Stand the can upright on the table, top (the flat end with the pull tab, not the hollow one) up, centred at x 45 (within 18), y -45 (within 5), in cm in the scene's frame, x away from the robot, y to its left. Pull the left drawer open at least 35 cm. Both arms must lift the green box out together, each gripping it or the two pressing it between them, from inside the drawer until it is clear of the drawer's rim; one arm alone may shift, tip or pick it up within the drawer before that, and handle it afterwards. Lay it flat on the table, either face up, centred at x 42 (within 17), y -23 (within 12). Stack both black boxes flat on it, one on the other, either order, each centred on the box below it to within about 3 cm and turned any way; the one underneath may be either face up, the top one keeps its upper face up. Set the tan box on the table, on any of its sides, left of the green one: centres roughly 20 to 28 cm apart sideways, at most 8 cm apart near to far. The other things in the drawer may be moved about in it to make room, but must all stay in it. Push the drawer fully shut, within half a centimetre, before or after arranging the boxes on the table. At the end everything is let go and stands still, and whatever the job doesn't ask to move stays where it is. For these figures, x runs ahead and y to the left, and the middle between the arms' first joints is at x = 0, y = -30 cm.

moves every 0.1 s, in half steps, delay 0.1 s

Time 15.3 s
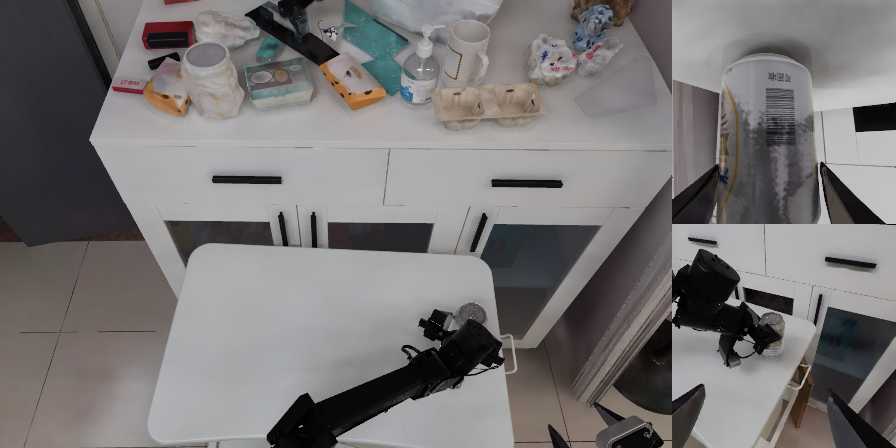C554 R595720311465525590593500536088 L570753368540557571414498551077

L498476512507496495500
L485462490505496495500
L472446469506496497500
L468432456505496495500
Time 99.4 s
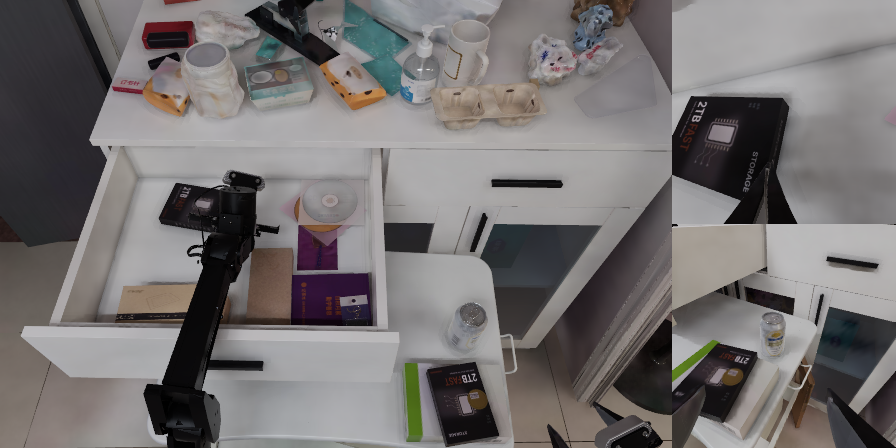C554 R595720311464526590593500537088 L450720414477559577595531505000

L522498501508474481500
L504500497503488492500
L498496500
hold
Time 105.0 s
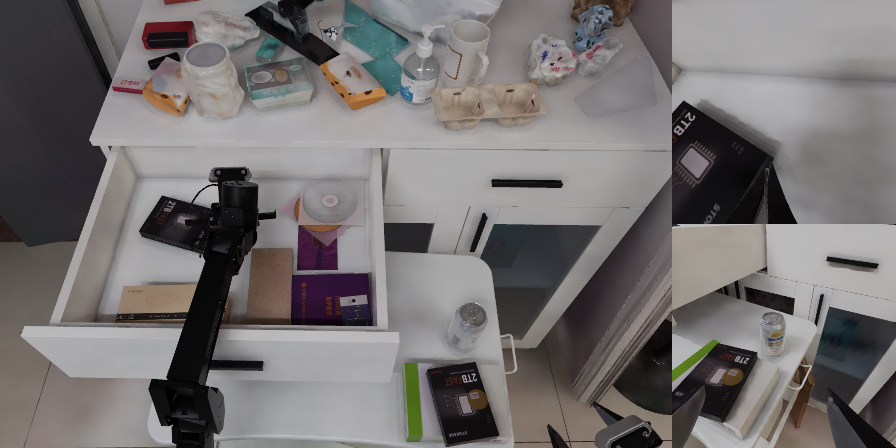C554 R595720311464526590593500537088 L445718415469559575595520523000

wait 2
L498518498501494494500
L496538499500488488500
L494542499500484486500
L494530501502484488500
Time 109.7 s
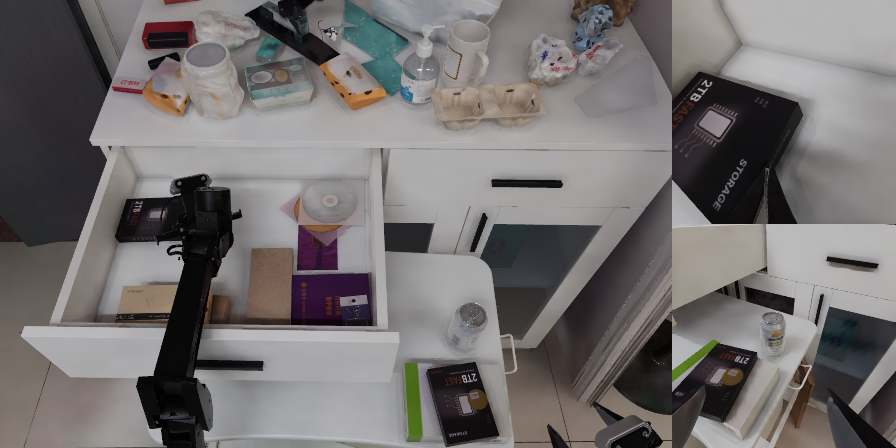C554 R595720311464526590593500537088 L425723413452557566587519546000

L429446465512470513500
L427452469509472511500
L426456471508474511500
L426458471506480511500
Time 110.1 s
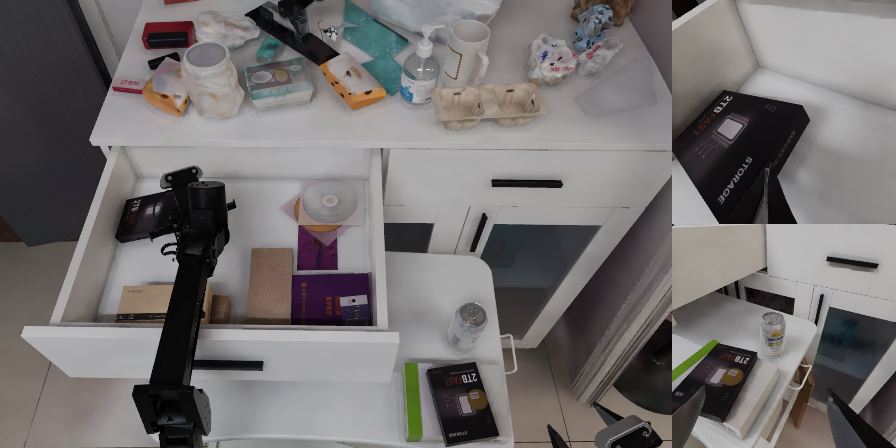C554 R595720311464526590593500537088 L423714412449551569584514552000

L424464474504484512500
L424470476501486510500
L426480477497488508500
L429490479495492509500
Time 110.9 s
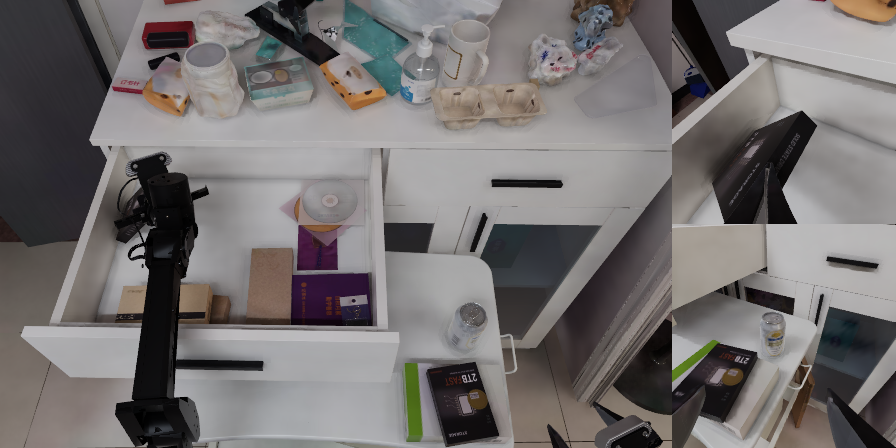C554 R595720311464526590593500537088 L413699412451541577586508550000

L444522487490506501500
L448528491488510500500
L451532492488512498500
L457534496489514495500
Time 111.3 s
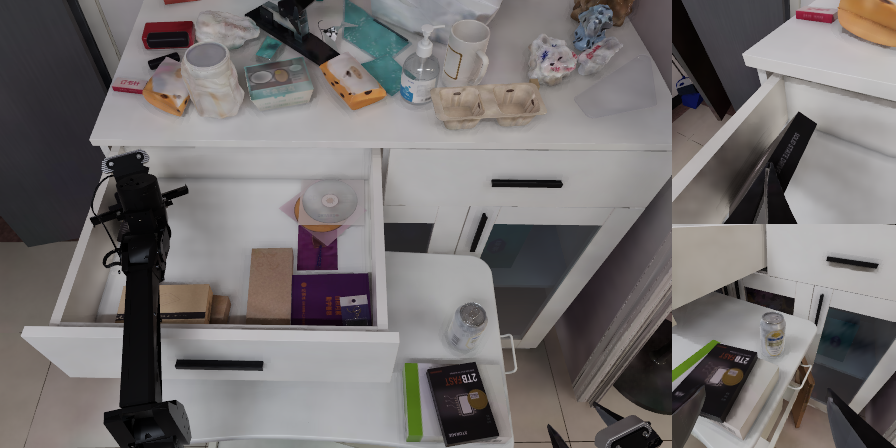C554 R595720311464526590593500537088 L406696412456538581589506546000

L464534499489516495500
L468536500491518495500
L470534504493520495500
L471532506493518495500
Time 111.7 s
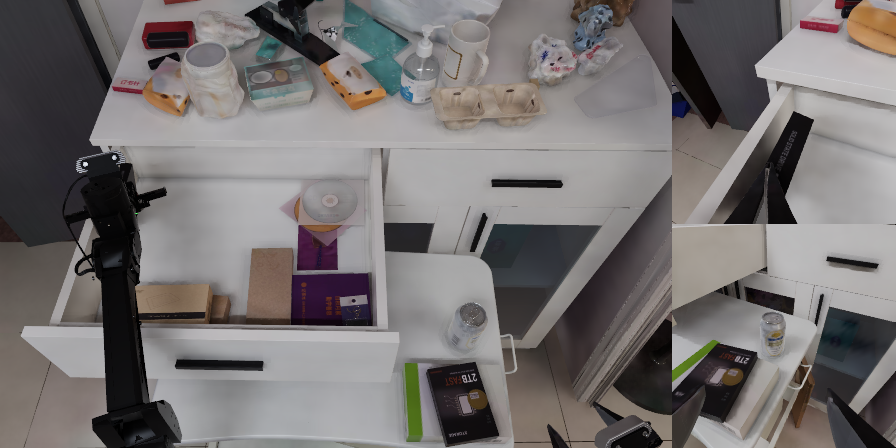C554 R595720311464526590593500537088 L397694411464536586593504537000

L473530508494514497500
L488498504500526498500
L502466498508538501500
L514468498510542501540
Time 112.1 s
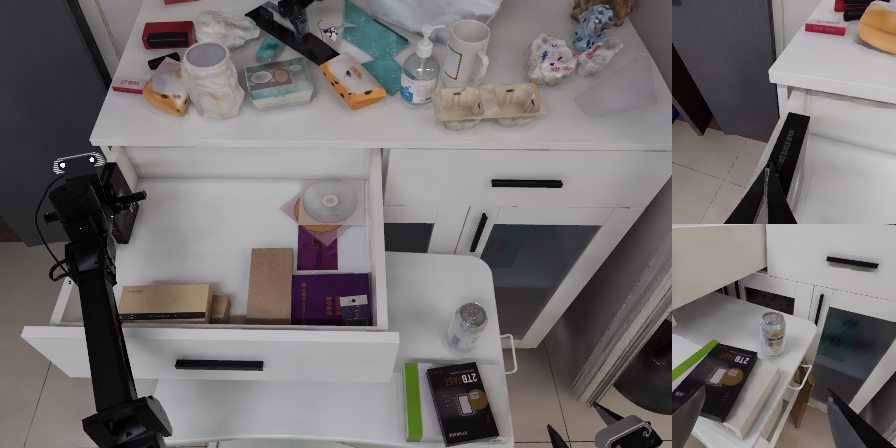C554 R595720311464526590593500537088 L390694412474535590596502527000

L514474500510540501540
L516488502508538501540
L518496502506538499522
L516496502504526499509
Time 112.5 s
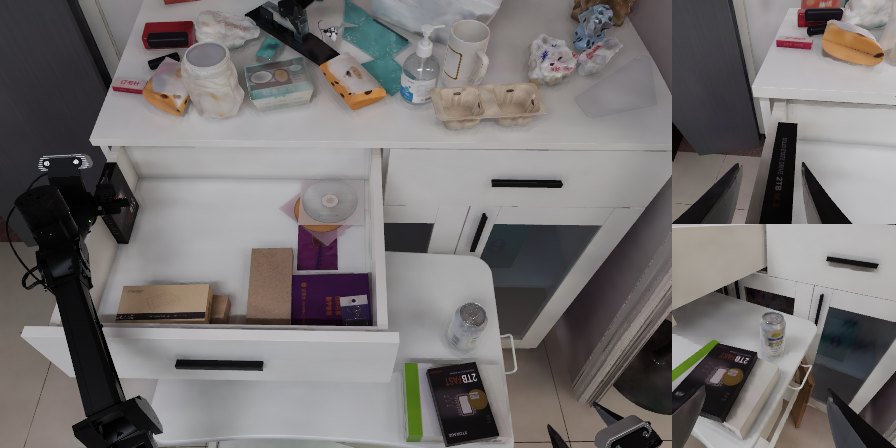C554 R595720311464526590593500537088 L390690411494530595600500506047

L514496500502514502500
L508496501502506502500
L510496501
L510496501
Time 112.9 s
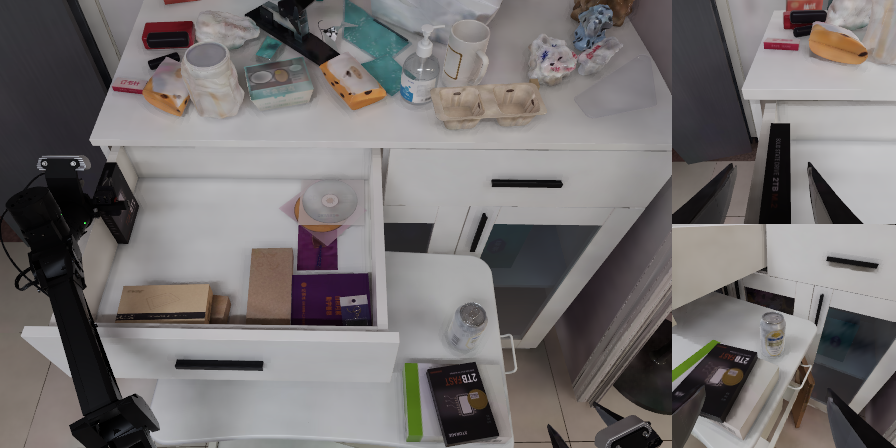C554 R595720311464526590593500537088 L391690411500529596600499500052

L510494501
L510490501
L510490501
L510490501
L510492501
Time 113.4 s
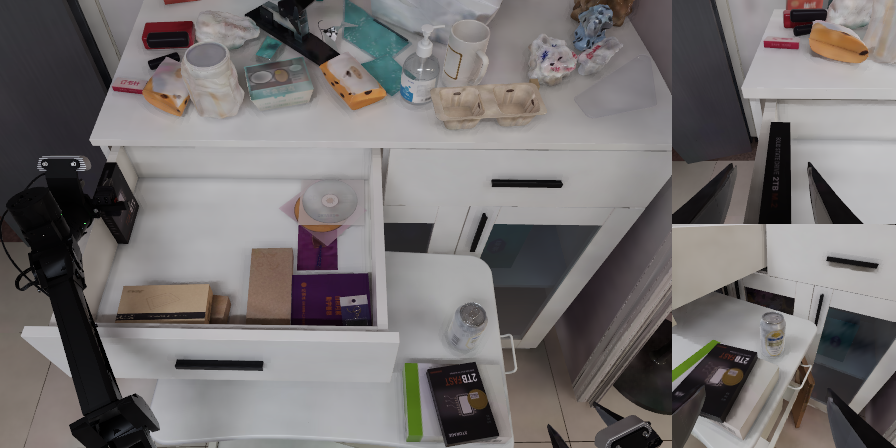C554 R595720311464526590593500537088 L391690411500529596600499500052

L510494501
L510494501
L510494501
L510492501
L510492501
L510512501498506502500
L510528501494506503500
L510534501494506503500
L510526499496506503500
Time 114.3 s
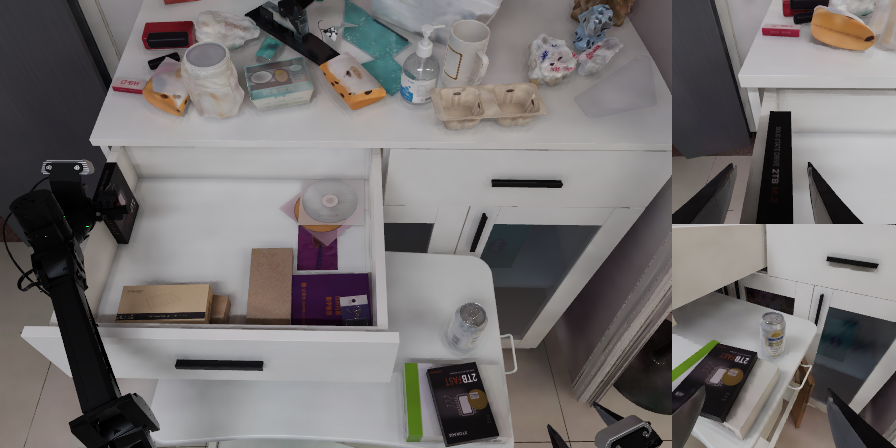C554 R595720311464526590593500537088 L390696412501533594600499500052

L510504497501504504460
L510488497504504503460
L510480499506504503462
L504482499507502505479
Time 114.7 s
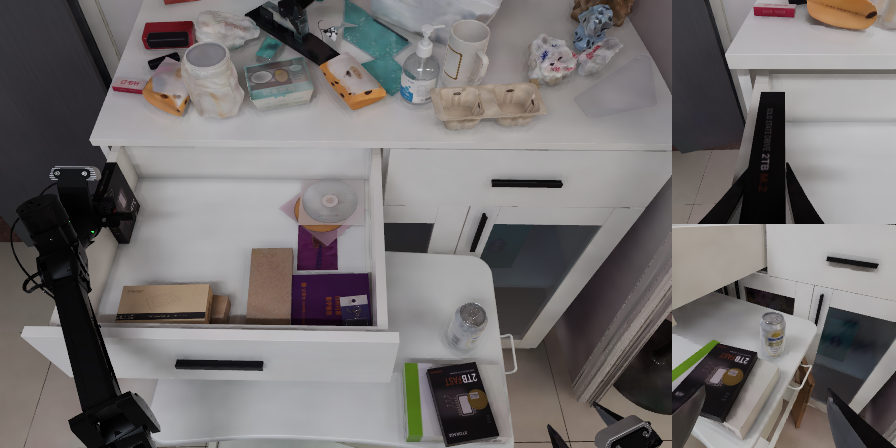C554 R595720311464526590593500537088 L392700412503536593600498498021

L504482499504502503479
L504482497504502503479
L514458484504502503490
L525436473504504503490
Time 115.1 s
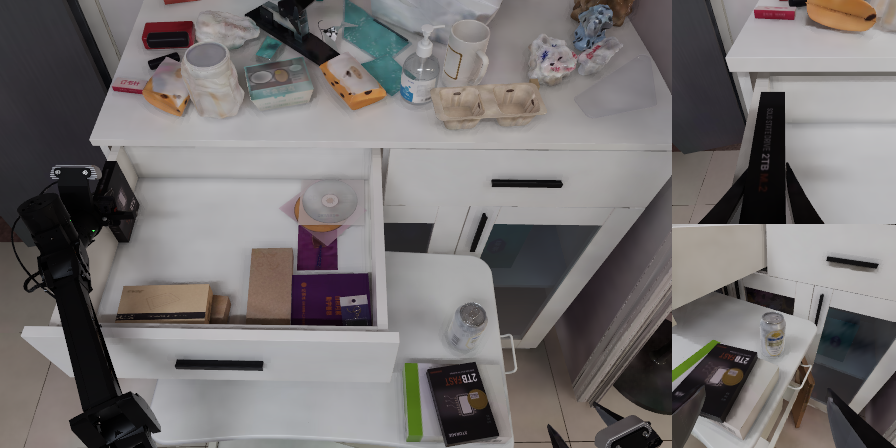C554 R595720311464526590593500537088 L392699412502536593600499498021

L549418455503508510490
L570416447504512516490
L601436440500522528490
L625458437497528537490
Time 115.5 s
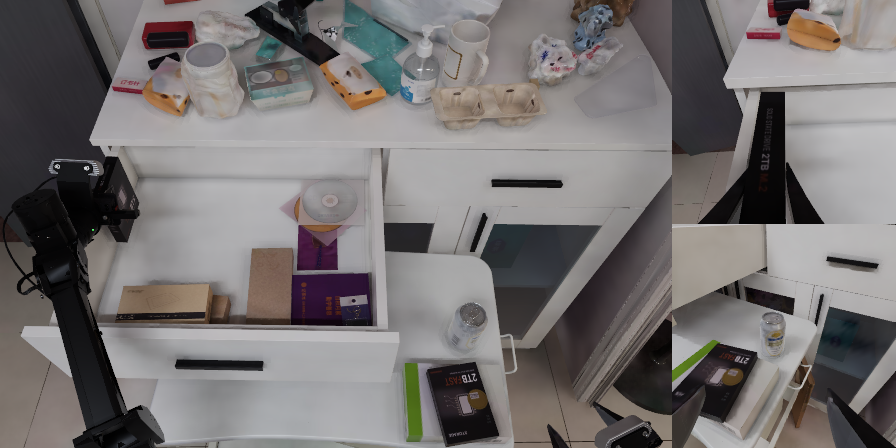C554 R595720311464526590593500537088 L400687403503536593600505495021

L633474436496532543490
L631478437498534545490
L627482435502536546490
L627484435504536546490
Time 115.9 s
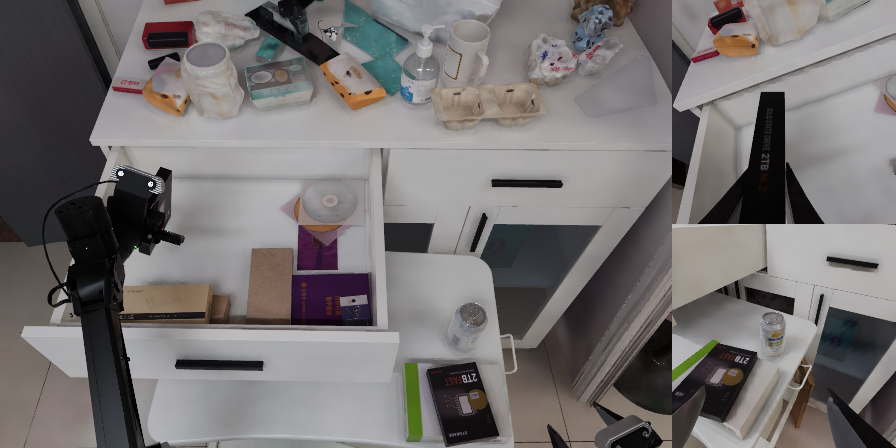C554 R595720311464526590593500537088 L425682391511541590593529475021

L627484435508538545490
L625484435510540545490
L622488434514540545490
L622490432516540544490
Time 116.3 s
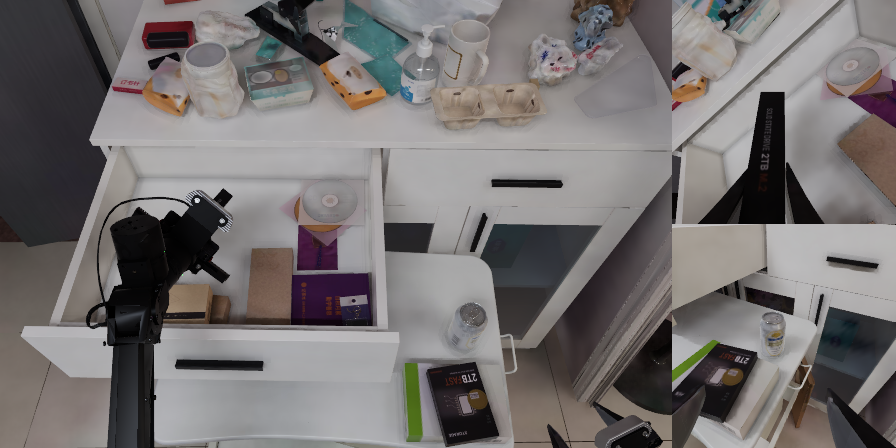C554 R595720311464526590593500537088 L450680379522543587572553456021

L622488432520542542490
L622486434522544542490
L621486436523544539490
L621490436525544539490
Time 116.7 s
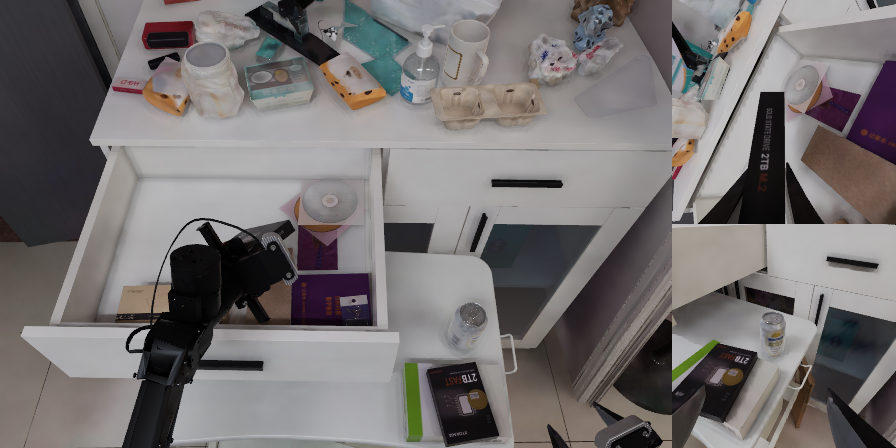C554 R595720311464526590593500537088 L474680365535543584541573446021

L619492436529544537490
L615494439531544536490
L613496441535542534490
L615498441534542532490
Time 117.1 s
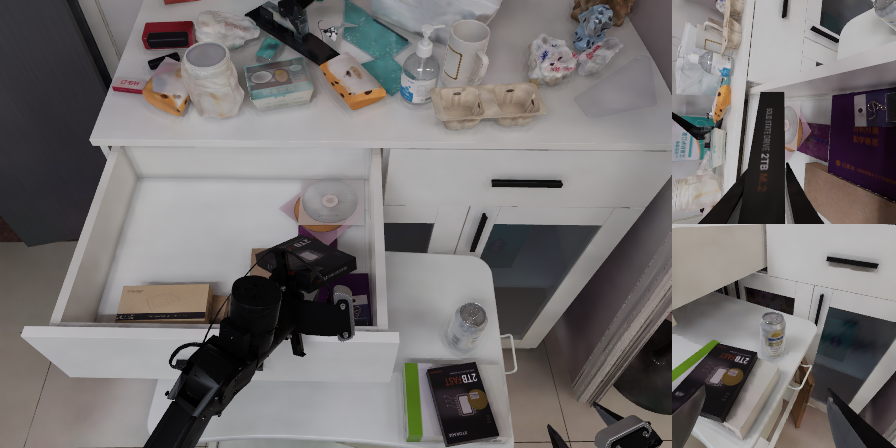C554 R595720311464526590593500537088 L497680352548541577506587451021

L617502438536542530490
L619504440536542530490
L621518440534542528490
L621526440531540524490
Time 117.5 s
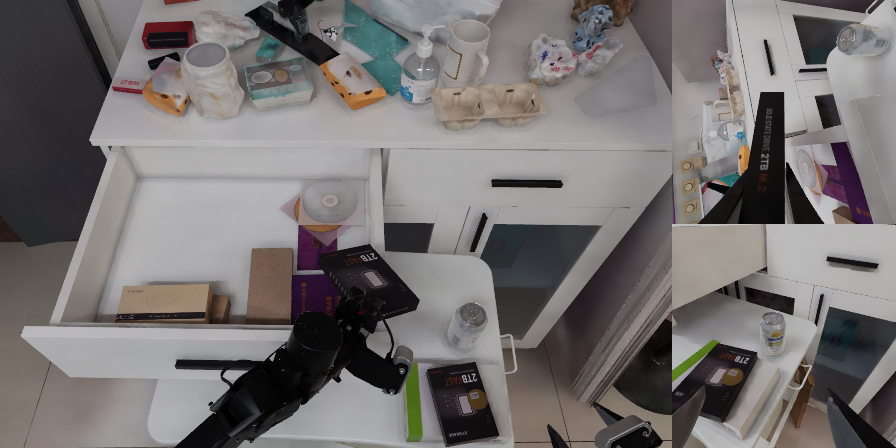C554 R595720311464526590593500537088 L520683340561538569476593471021

L616544443527536521490
L612556447524534517490
L593578454516528512490
L579592455509522509490
